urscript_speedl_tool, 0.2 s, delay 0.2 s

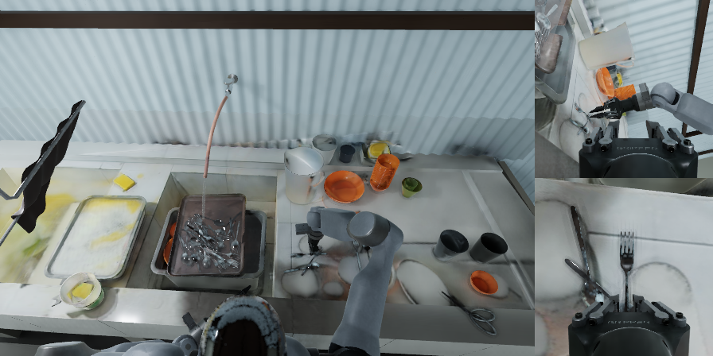R 185 1261 607, -1 100 -1, -4 1 100, 19. L -97 1089 379, 70 1 72, 19 -97 -17, 41. Camera 1296, -1 76 65, 100 2 0

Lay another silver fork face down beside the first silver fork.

speedl(in_tool([-0.001, -0.003, 0.025, 0.00, 0.00, 0.00]), a=5) # right
rq_move(206) # right
speedl(in_tool([0.000, 0.000, 0.000, 0.00, 0.00, 0.00]), a=5) # left
rq_move(149) # left
